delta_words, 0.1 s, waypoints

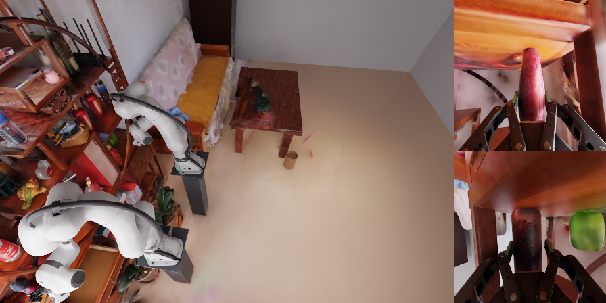R -787 1289 1288, -64 34 69, -74 0 -67, 74. L -953 1258 164, -88 47 -2, 2 0 -100, 61. Camera 1499, 0 78 63, 100 0 0

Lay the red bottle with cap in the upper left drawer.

R cw 1 open 1 L up 1 tipaway 0 close 40
